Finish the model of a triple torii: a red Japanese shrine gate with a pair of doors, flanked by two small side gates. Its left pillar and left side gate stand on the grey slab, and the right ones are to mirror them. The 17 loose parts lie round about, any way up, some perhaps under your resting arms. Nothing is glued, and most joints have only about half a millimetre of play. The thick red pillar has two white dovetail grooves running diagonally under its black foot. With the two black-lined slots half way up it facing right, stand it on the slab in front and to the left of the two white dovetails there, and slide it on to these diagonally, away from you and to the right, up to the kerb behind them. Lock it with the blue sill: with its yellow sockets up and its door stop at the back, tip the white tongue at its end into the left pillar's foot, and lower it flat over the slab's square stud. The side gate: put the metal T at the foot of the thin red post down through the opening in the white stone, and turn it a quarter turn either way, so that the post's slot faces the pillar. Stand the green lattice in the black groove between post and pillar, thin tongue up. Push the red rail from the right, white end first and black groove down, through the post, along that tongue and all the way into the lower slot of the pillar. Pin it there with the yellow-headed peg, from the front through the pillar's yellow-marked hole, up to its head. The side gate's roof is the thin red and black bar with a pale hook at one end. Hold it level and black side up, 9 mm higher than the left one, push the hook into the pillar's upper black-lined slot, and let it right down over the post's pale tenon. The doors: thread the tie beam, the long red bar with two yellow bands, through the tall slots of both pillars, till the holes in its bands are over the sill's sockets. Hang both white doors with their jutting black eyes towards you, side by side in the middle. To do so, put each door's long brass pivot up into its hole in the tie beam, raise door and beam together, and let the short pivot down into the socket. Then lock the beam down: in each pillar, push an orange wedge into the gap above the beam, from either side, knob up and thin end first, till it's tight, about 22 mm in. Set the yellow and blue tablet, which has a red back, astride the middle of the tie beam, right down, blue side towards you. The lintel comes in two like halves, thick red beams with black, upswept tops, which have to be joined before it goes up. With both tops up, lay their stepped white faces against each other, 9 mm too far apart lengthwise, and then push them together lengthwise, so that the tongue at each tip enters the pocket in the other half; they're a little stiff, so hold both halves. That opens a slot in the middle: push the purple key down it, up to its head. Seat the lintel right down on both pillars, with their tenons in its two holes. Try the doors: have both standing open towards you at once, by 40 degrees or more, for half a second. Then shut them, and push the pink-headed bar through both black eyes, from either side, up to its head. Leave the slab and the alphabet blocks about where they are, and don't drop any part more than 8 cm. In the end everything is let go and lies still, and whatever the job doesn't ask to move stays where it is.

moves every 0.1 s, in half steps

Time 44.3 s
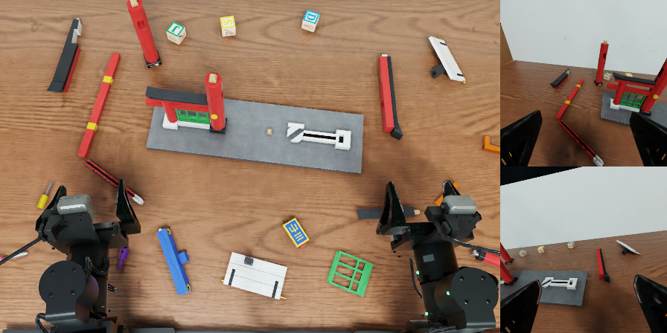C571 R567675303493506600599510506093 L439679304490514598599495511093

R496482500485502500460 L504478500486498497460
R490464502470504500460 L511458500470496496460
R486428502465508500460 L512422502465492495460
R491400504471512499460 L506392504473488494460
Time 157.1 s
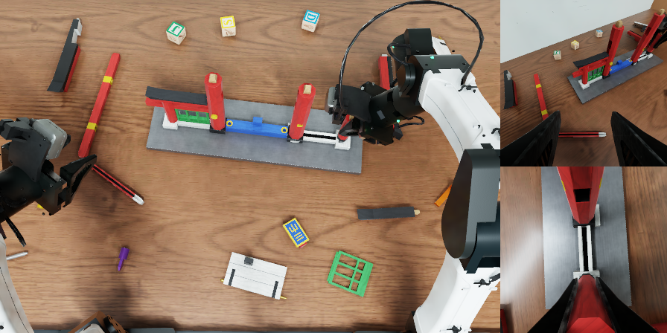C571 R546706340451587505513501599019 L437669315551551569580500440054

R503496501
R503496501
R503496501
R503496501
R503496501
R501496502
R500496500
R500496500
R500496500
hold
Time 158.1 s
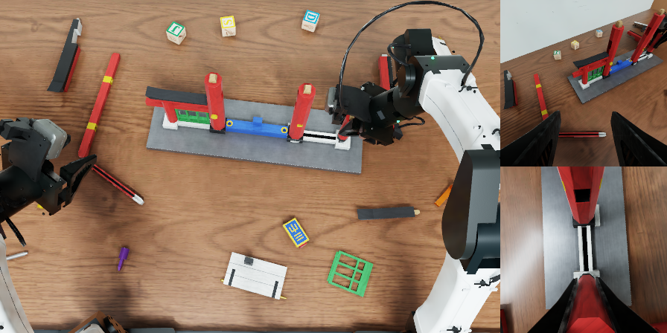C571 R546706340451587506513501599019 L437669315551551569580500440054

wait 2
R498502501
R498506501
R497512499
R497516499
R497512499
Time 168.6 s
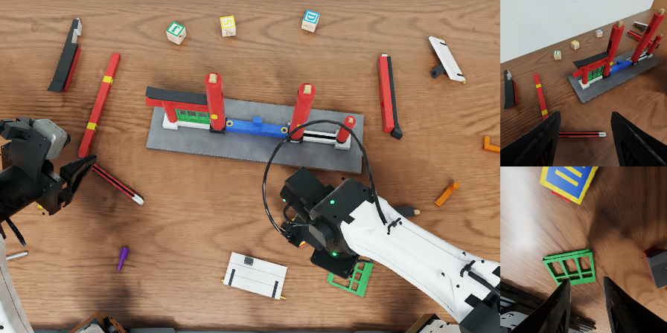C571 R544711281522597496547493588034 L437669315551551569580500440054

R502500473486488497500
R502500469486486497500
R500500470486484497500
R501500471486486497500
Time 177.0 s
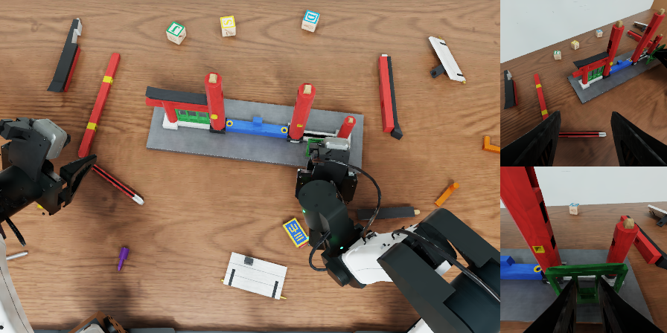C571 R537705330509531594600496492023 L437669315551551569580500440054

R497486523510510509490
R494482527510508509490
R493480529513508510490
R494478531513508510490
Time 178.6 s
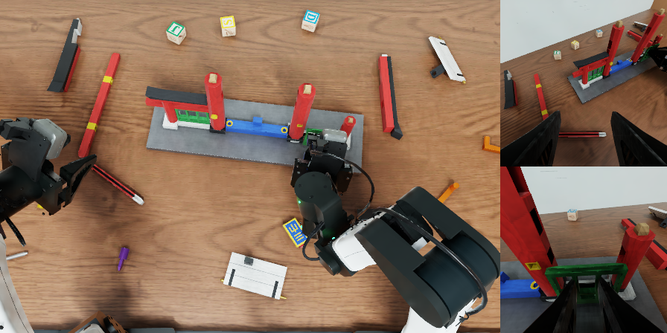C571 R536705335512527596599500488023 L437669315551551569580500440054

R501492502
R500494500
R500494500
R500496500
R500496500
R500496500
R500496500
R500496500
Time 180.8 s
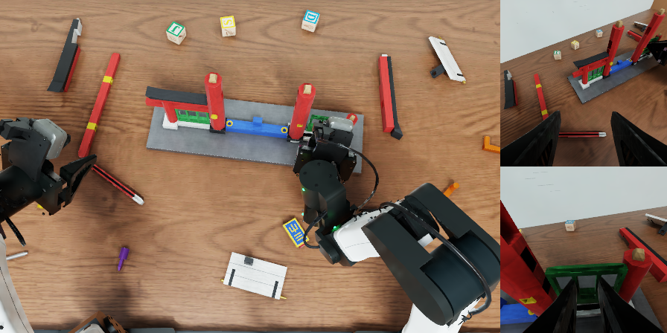C571 R538701340514523596599504485023 L437669315551551569580500440054

R494524502493494494490
R494526501493494494490
R494524501493496494490
R494524501492496492490
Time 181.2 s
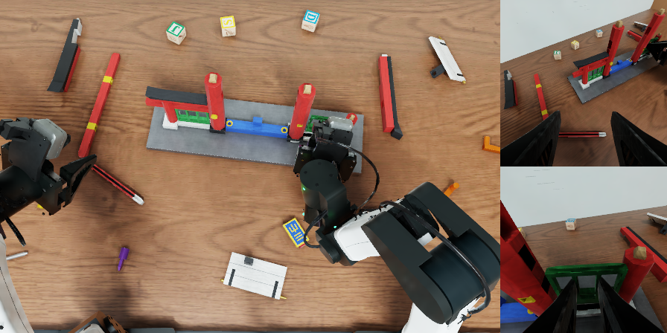C571 R538702340513524596599503486023 L437669315551551569580500440054

R494520502495496493490
R496514500496498495490
R497508499
hold
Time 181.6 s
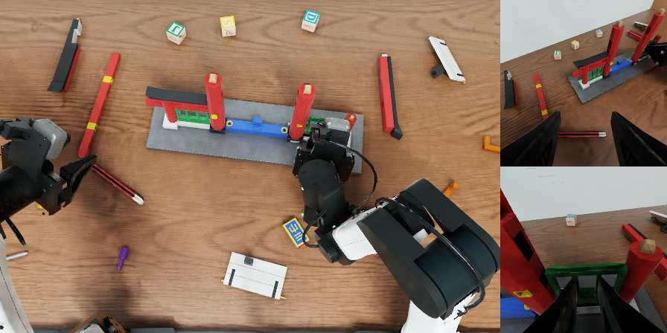C571 R538704340513526596599501487023 L437669315551551569580500440054

hold
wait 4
R500504500
R502510499
R502514499
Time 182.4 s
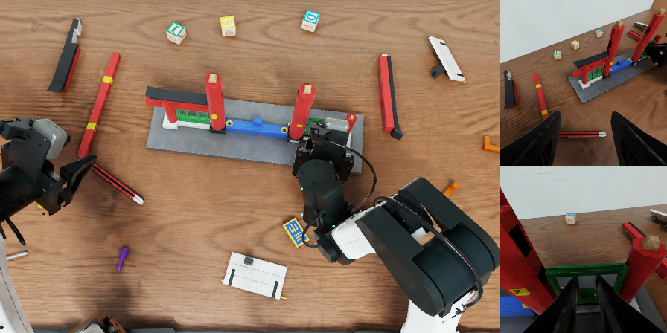C571 R537705340513526596599500487023 L437669315551551569580500440054

R499512498
R499506498
R501504497
hold
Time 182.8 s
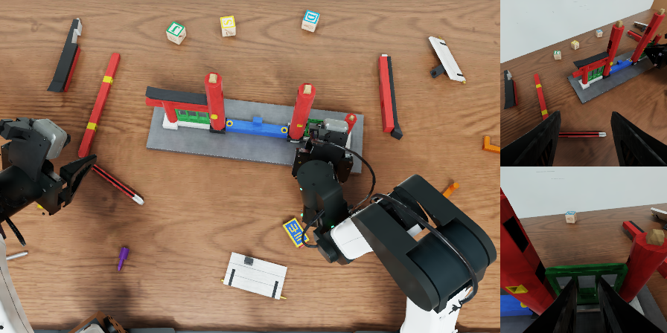C571 R537706341513526596599500487023 L437669315551551569580500440054

hold
hold
hold
hold
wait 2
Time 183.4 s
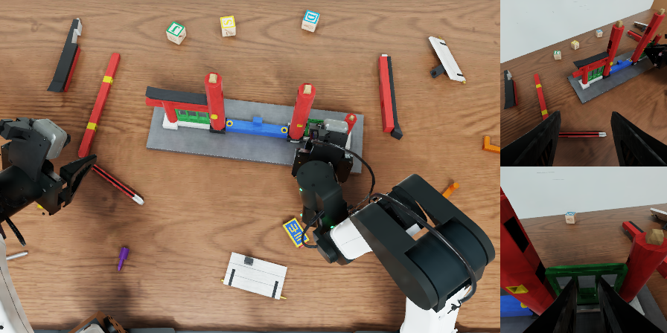C571 R537706341513526596599501486023 L437669315551551569580500440054

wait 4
R504504500
R505508502
R505514502
R503518501
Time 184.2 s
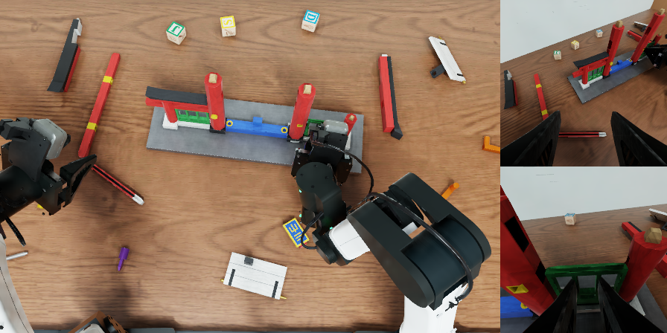C571 R537706340514524596599501485023 L437669315551551569580500440054

R502518499
R500518500496496500490
R503518501495496498490
R501518502493496499490
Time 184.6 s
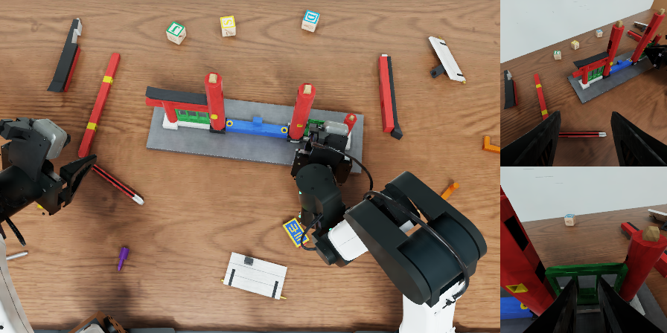C571 R537706340514523596599502485023 L437669315551551569580500440054

R501518502493496499490
R501516502495496498490
R503516501495496498490
R503516501495496498490
R503516501493496499490
R503516501493496499490
R501516502495496498490
R503516501495496498490
R503516501493496499490
R502510499495496498490
R501502497
R497502497
R492502497497494499490
R496500502
R499502503496496500490
R502502504
R502502504
R502500504
R503500503
R500502500
R497504497497496499490
R496504495497496499490
R496506495497496499490
R494508496496496500490
R495508498496496500490
R498510501
R502510504
R502512504
R502512504
R503514503
R503514501
R500516500497496497490
R497516497495496498490
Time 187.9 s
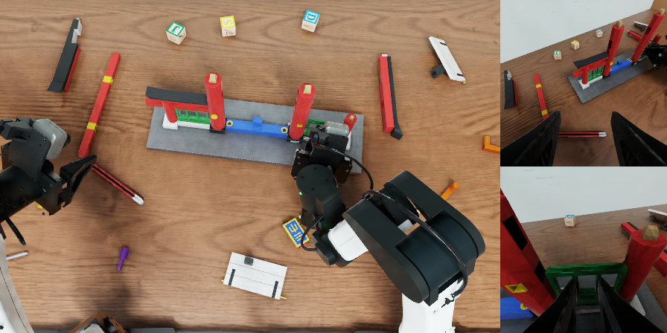C571 R538706340514522596599503485023 L437669315551551569580500440054

R497516497495496498490
R496516500495496498490
R496516500495496498490
R496516500495496498490
R496516500495496498490
R496516500495496498490
R496516500495496498490
R496516500495496498490
R496516500495496498490
R496516500495496498490
R496516500495494498490
R496516500494496496490
R495516498495496498490
R496516500495496498490
R496516500495496498490
R497502499
R500490500497498499490
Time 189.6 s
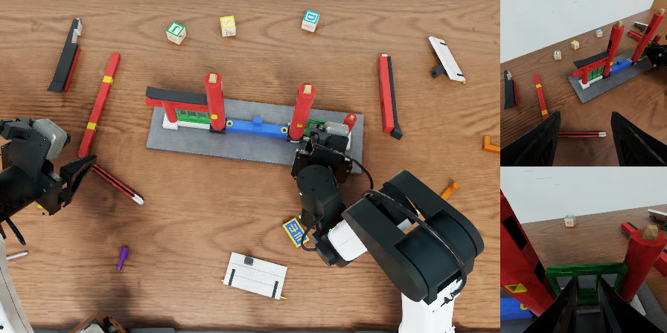C571 R538706340514522596599503485023 L437669315551551569580500440054

R500484500497498499490
R498478501497496497490
R498480501
R497482499
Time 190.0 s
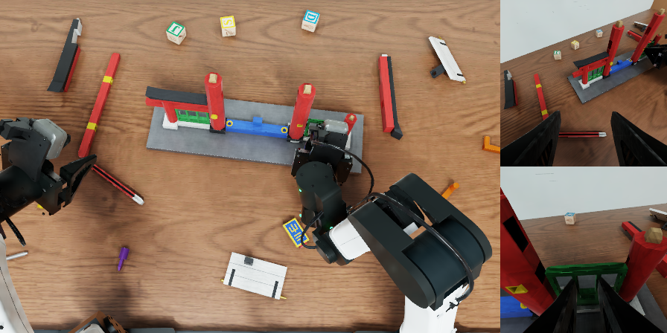C571 R537706340514525596599501486023 L437669315551551569580500440054

R499482498
R499482498
R499482498
R499482498
R500484500
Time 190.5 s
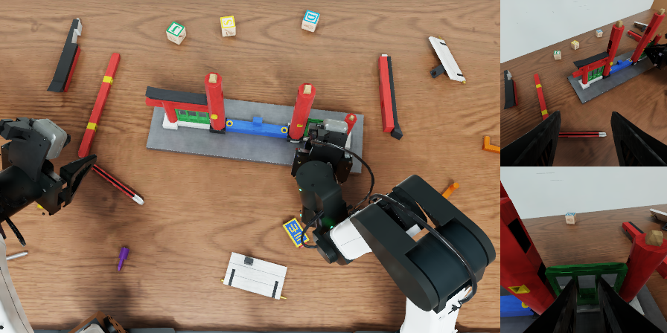C571 R537705340513525596599500486023 L437669315551551569580500440054

R500486500
R502492499
hold
hold
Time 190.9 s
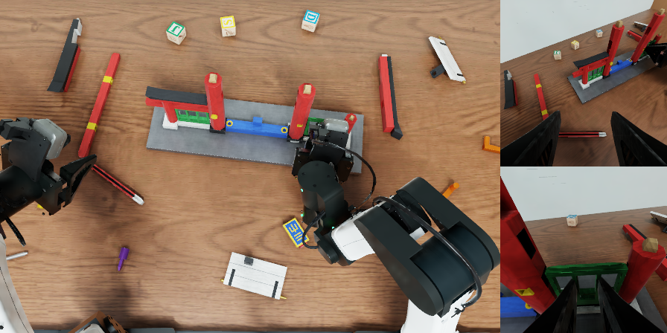C571 R537704340512525596599501487023 L437669315551551569580500440054

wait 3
R500504500
R500510500
R498512501
R497518499
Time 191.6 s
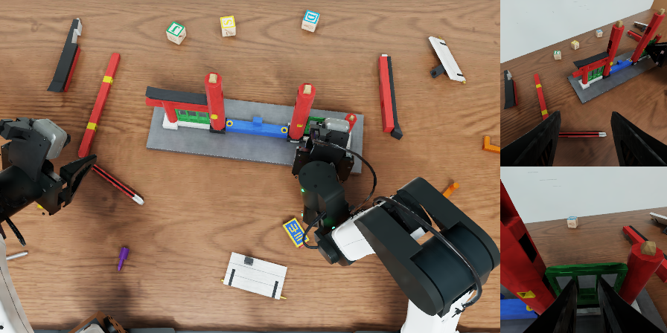C571 R537703341512523596599502487023 L437669315551551569580500440054

R499520498
R499522498
R499524498
R499524498
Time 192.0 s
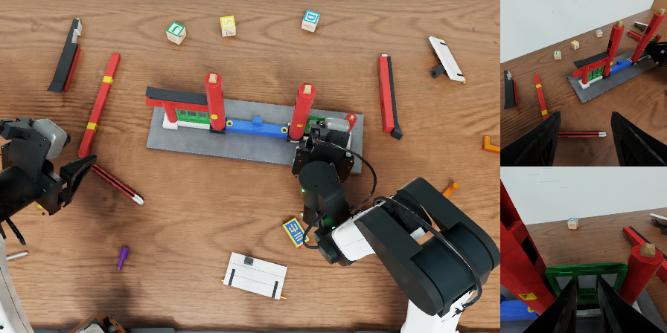C571 R537703341512523597599502487023 L437669315551551569580500440054

R499524498
R499520498
R499508498
R498502501
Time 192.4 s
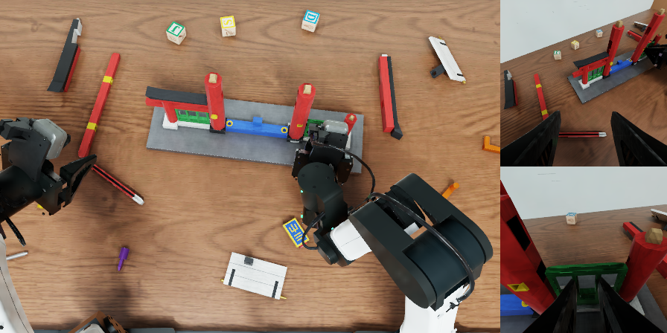C571 R537706340512525596599501487023 L437669315551551569580500440054

hold
hold
R501504502
R503508501
R503512501
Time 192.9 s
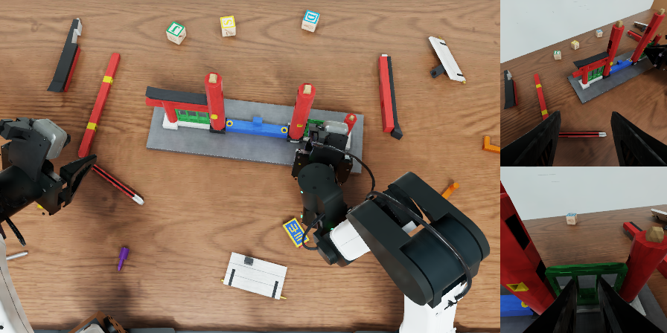C571 R537707340512524596599501487023 L437669315551551569580500440054

R503518501
R503514501
R500508500
hold
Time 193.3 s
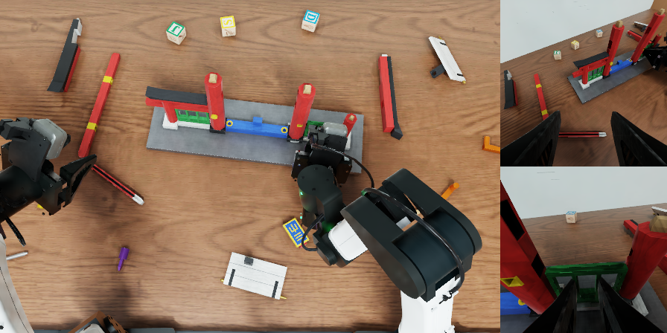C571 R537708340512524596599501487023 L437669315551551569580500440054

hold
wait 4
R500502500499500498514
R500502500499500498511
R500502500500500500507
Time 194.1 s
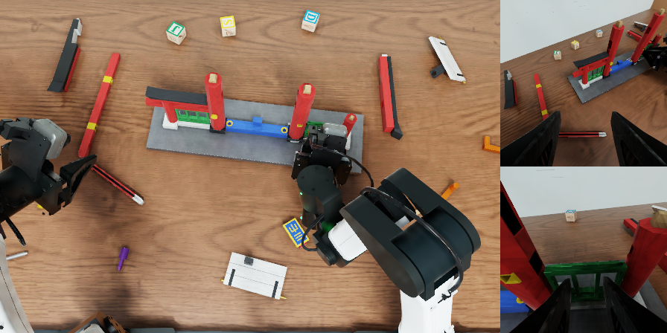C571 R537709340512525596599501487034 L437669315551551569580500440054

hold
hold
R499496503
R501496502
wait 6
R497496493
R494496485
R494494481
R496492476
R495490472
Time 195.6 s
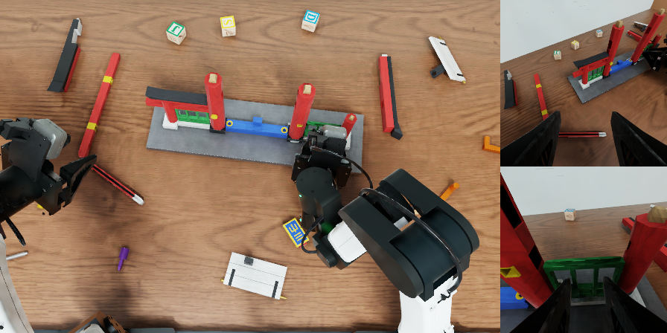C571 R537709339513525596599500486034 L437669315551551569580500440054

R495484472
R496478471
R496478471502500504500
R499478468497498503500
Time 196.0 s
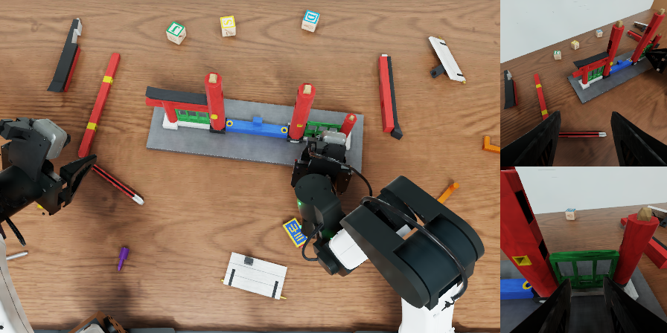C571 R537708336513525596599499487034 L437669315551551569580500440054

R500478465
R501472462496498506520
R503474462493498505520
R510470463492496506509
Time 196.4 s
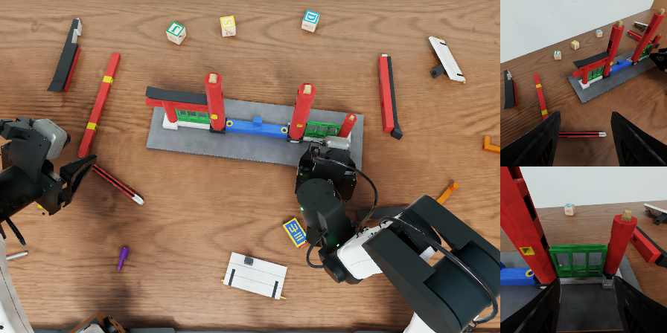C571 R539706331513530594599497488053 L437669315551551569580500440054

R514468466490496507500
R514468468483492507500
R515466470480490509500
R513464475476488510500
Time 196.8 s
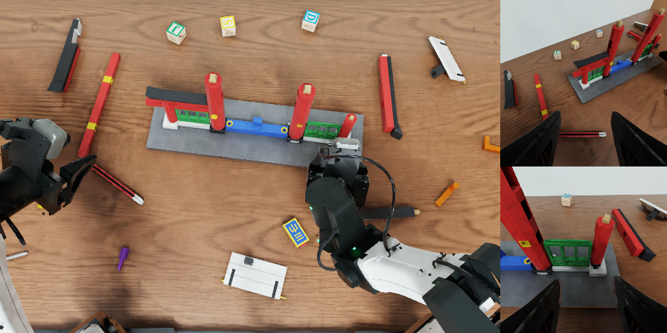C571 R542702325511543590599492491053 L437669315551551569580500440054

R511462480474488511500
R501456493475486513500
R493446505478484516500
R491448508478484514500
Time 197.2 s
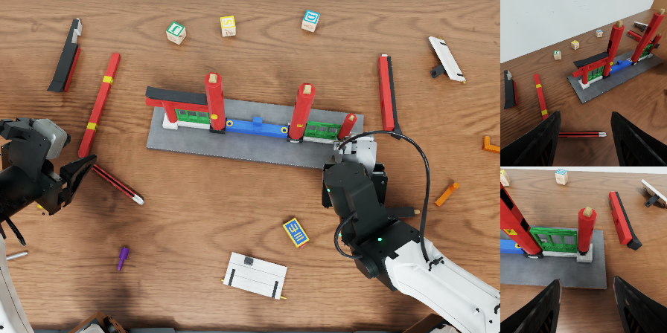C571 R547699322509560580600491496053 L437669315551551569580500440054

R491454508477482512500
R489456511477482512500
R490456513478482509500
R488458514480482509500
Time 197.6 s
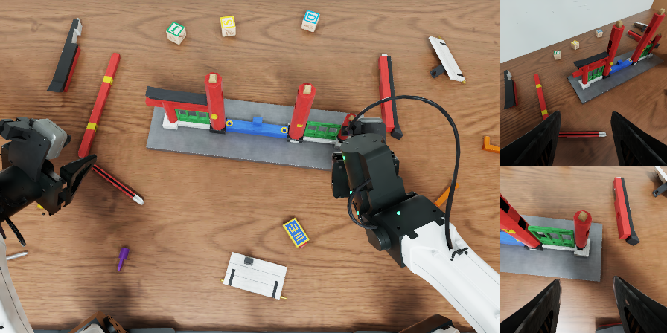C571 R549695322504573568600493502053 L437669315551551569580500440054

R487462514480482509500
R488474514477482508500
R489480515476482506500
R489480515478484505500
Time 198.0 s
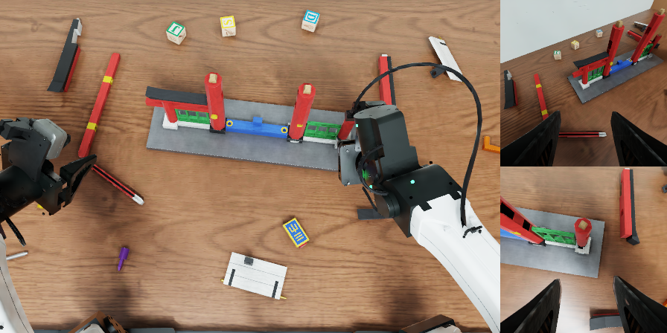C571 R550691324499582557600495508053 L437669315551551569580500440054

R490480517480484504500
R491480519482486503500
R491482519482486503500
R491484519483488505500
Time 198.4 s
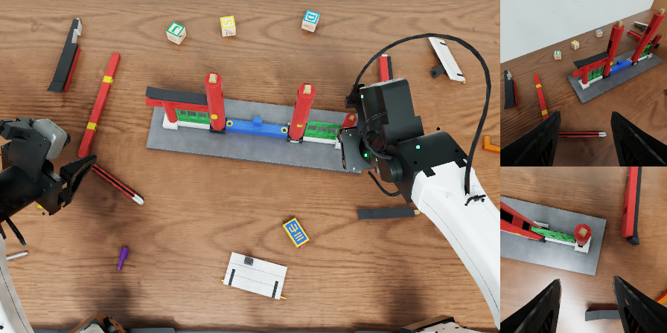C571 R550690327498588547599495514053 L437669315551551569580500440054

R492486521485488504500
R492486523485488504500
R491488524485488504500
R491488525485490504500
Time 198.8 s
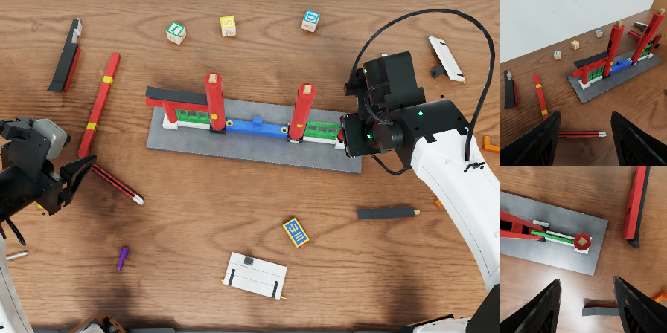C571 R550689331496593537598497518053 L437669315551551569580500440054

R491490525485490504500
R491492524486492504500
R490494522491492504500
R490494517491494504500
